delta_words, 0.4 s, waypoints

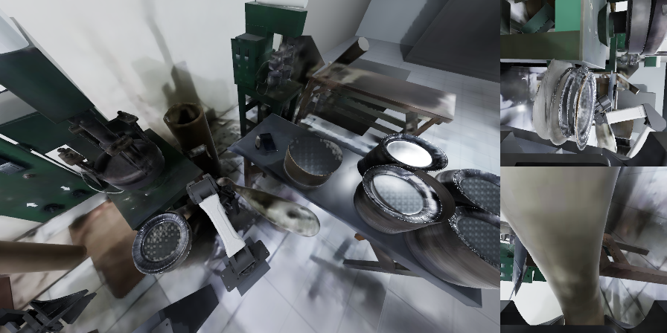R -121 797 392, 56 25 79, 10 92 -37, 49. L -553 641 -92, 37 32 87, 18 -95 26, 51. Camera 674, 0 82 57, 100 0 0

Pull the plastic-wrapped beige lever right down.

R right 37 down 36 near 16 tipnear 3 cw 3 tipleft 1 close 5 L right 0 tipaway 0 close 1
